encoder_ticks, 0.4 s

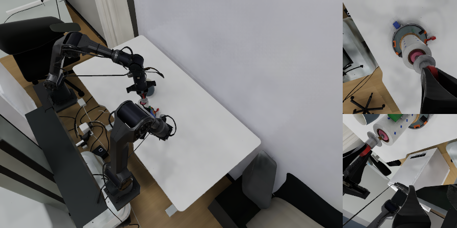R joints 6 107 -34 77 59 -20, 210 -89 214, -10 83 -55, -65 -48 -59, 50. L joints -41 122 -92 1 63 -112, 318 18 211, 2 -2 -100, 93 -36 3, 8. Camera -2 -611 1095, 34 43 -84, 78 -62 0
2117,3267,1659,2922,2717,1819,50,1584,3437,1001,2063,2764,773,8

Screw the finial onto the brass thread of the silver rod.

2117,3267,1659,2922,2717,1819,51,1583,3450,1016,2068,2752,769,0
